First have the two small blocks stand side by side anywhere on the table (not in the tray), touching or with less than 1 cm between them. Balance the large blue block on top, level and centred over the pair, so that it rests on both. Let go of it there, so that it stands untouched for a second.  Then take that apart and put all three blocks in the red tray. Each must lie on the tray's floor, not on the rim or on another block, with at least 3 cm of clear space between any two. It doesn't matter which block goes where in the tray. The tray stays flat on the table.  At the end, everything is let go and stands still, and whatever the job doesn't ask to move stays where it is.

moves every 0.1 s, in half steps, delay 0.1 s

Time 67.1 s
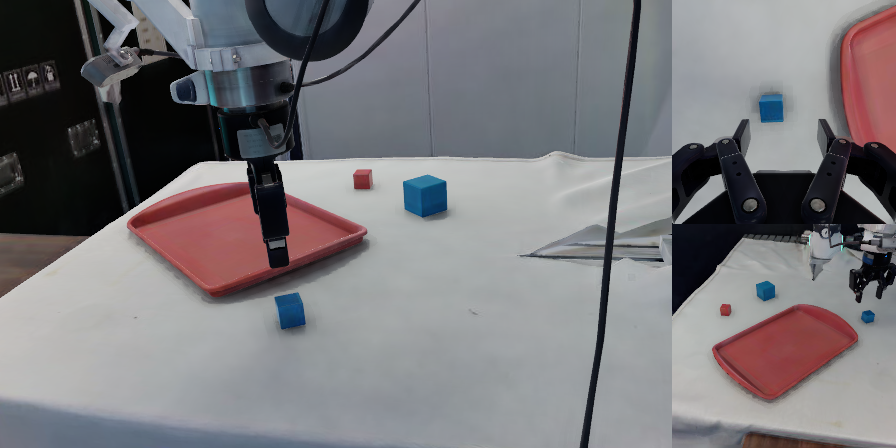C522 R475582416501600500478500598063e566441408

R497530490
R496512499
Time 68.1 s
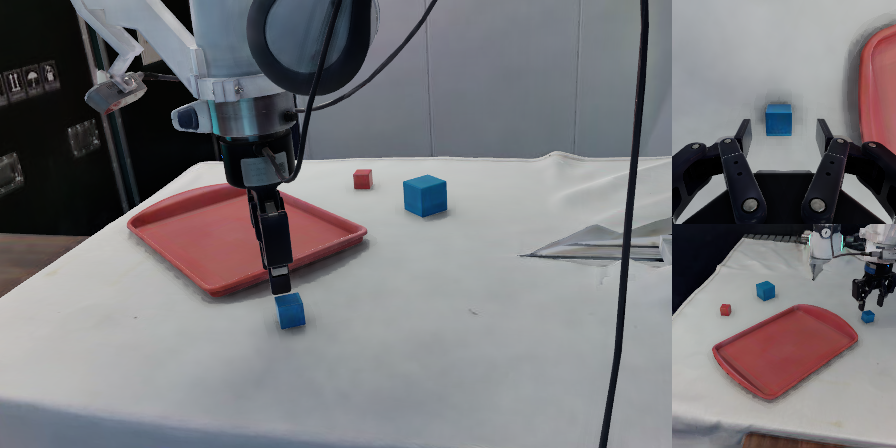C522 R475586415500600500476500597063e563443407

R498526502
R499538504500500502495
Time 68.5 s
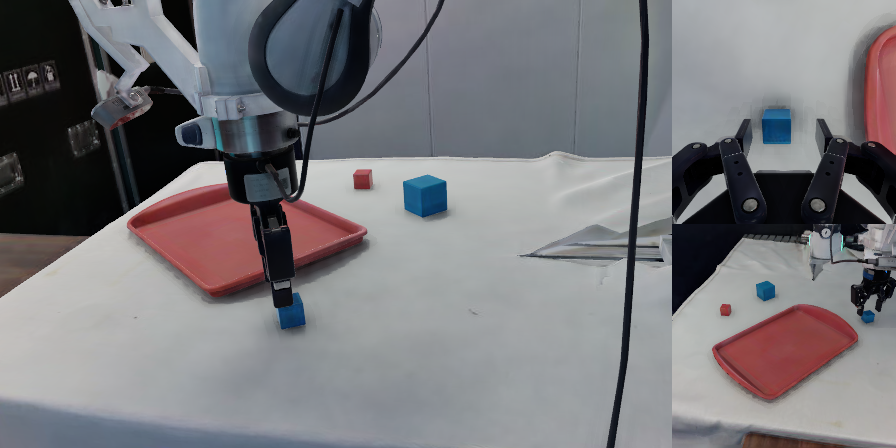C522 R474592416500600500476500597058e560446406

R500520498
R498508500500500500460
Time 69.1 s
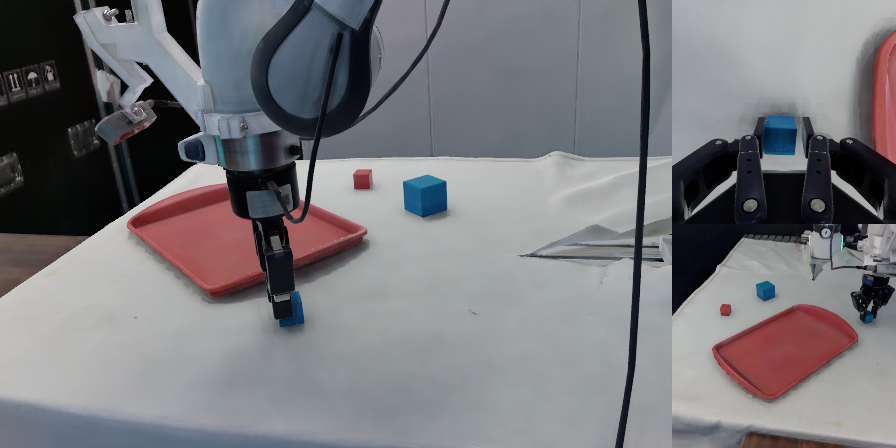C522 R474594416500600500476500597030e558447406

R500502500500500500470
R500502500500500500470
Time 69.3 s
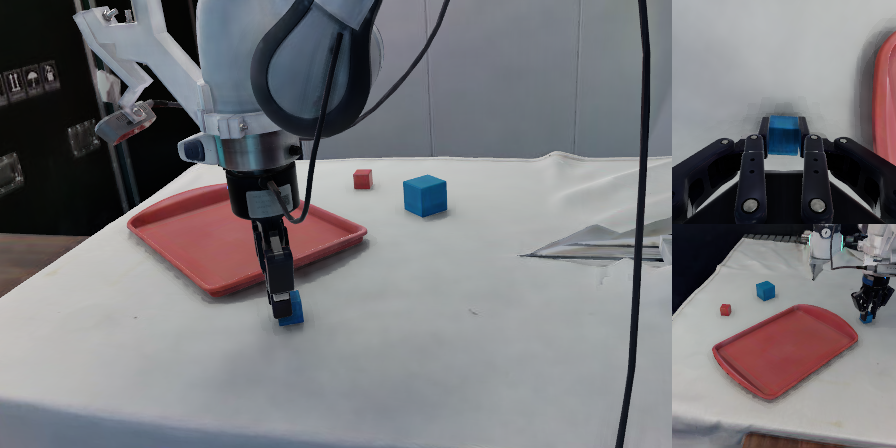C522 R474594416500600500476500597030e558447406

R500482502500502500470
R500460504500504500490
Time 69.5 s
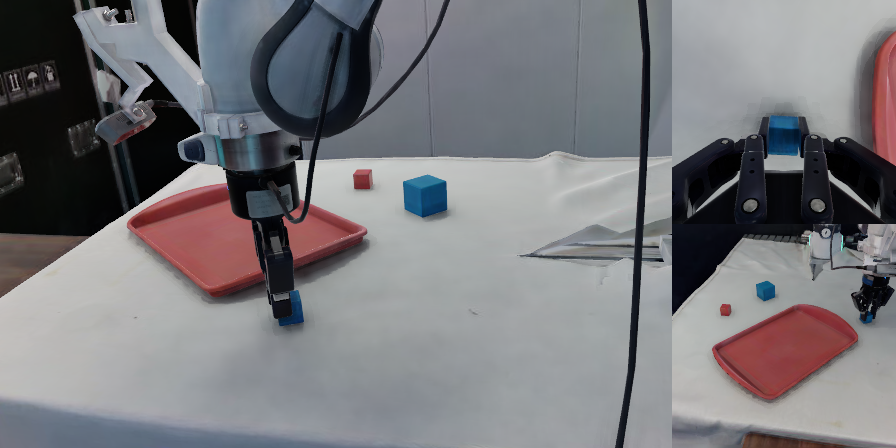C522 R474594416500600500476500597030e559447406

R505426526500508498490
R512406545500512498490
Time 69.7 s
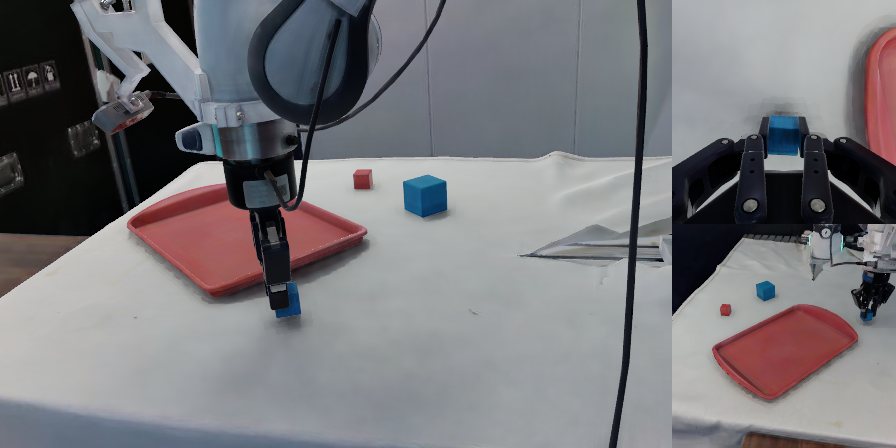C522 R474587417500600500479500598030e562444408

R519424586500514500490
R523452608500512500490
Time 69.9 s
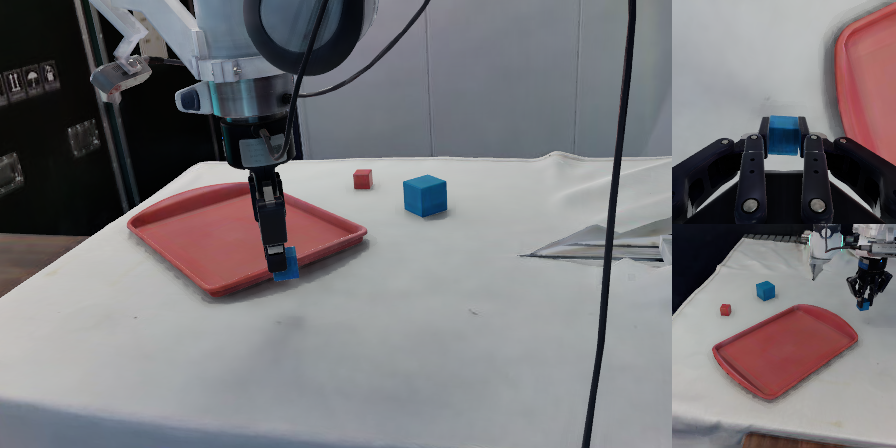C522 R475578425499600499484501599030e567440411

R527486624502512498490
R523496622502512498490
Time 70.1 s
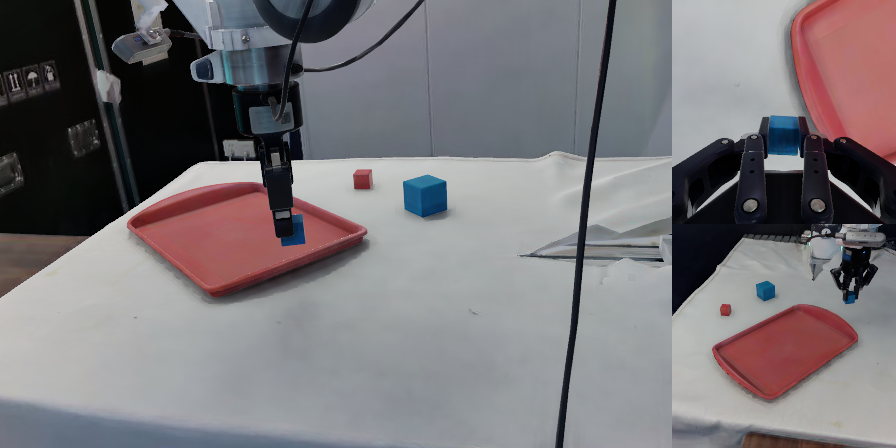C522 R478576439500600500489500599030e569439415

R518496617500512500490
R519500619500514500490
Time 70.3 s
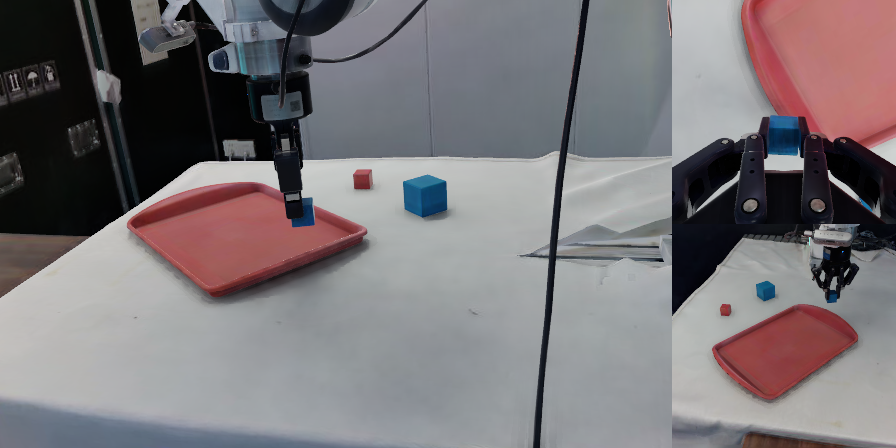C522 R480576451500600500494500600030e568439418

R519500623500514500490
R517500621500512500490
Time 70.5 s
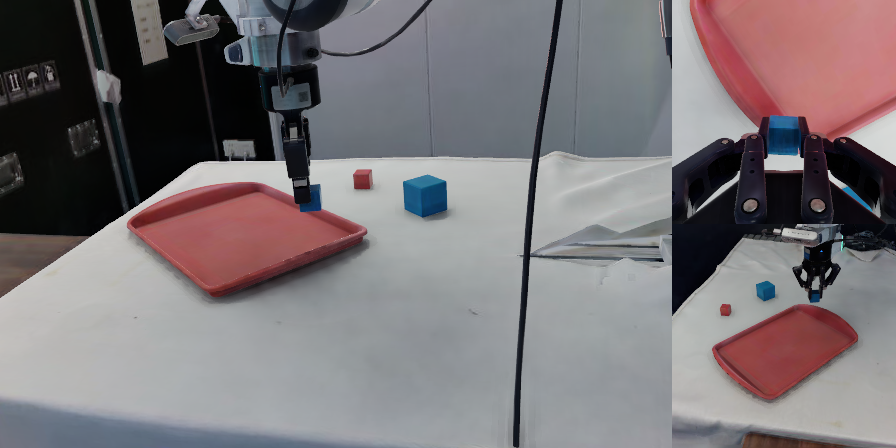C522 R482576465500600501499499600030e567440421

R516498617498512500490
R517498619498514500490
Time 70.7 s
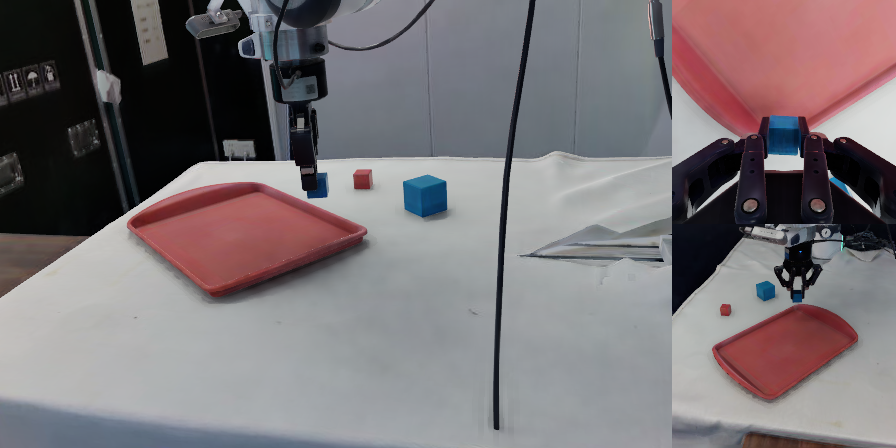C522 R484576477500600500504500600030e565441425

R517498621500514500490
R517500619500512498490
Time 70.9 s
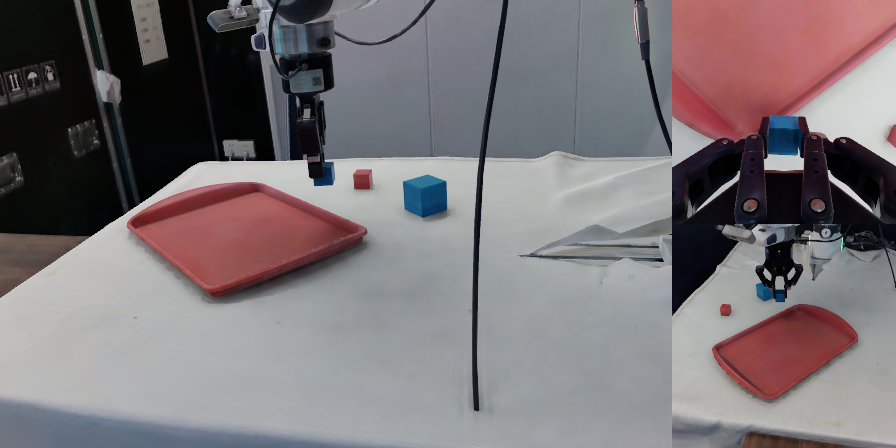C522 R486576490499600500510500600030e563443429

R516500617500512498490
R515500621500514500490
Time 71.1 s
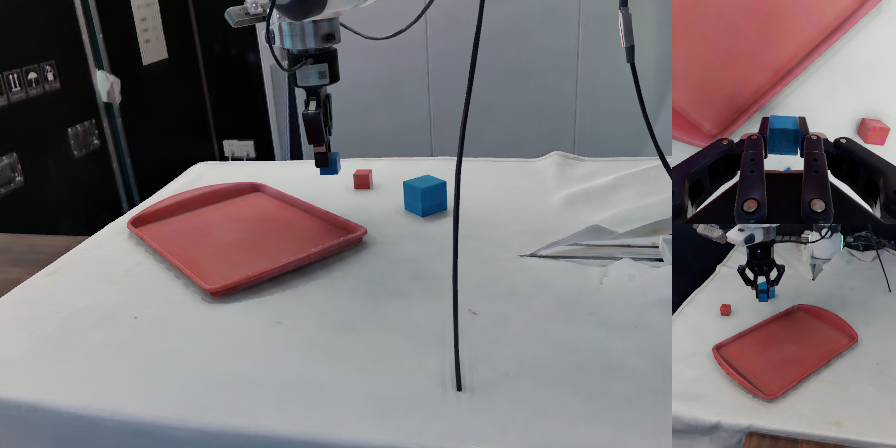C522 R488576503500600500514500599030e560446433

R514502617500512500490
R516508611498512500490
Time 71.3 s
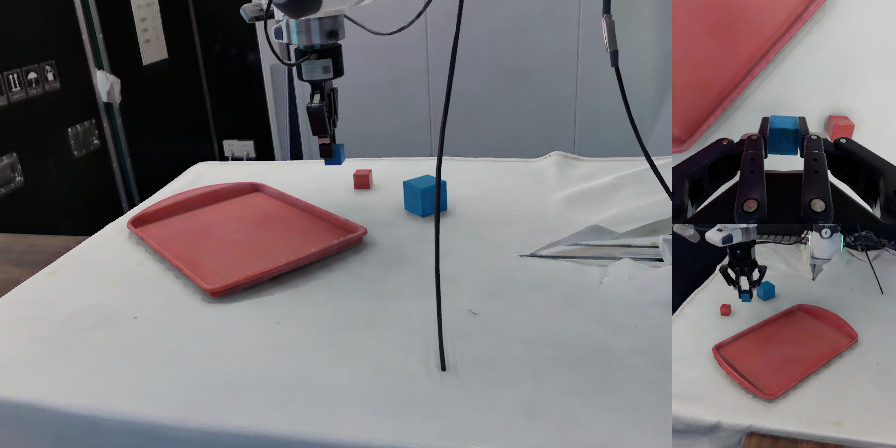C522 R491576516500600501519499598030e558449438

R509520590498510500490
R507530570498508500490
